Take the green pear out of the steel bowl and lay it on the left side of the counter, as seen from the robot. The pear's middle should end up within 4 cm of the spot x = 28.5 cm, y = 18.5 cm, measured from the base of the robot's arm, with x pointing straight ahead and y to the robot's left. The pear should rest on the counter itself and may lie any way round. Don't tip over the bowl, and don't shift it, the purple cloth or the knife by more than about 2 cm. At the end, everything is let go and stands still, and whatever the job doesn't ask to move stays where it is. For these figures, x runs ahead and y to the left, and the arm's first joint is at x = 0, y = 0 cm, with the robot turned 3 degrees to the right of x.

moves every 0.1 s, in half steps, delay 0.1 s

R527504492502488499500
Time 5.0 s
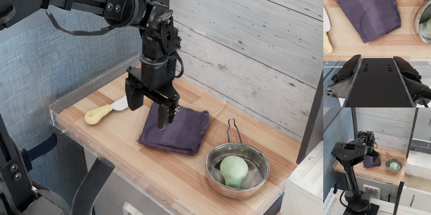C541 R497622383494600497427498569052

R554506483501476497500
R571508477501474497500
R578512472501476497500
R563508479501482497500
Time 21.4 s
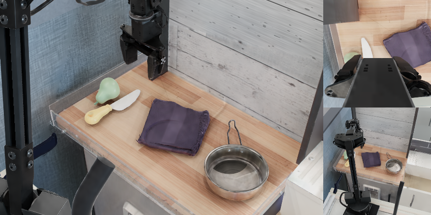C541 R493623415499600500430499571051

done
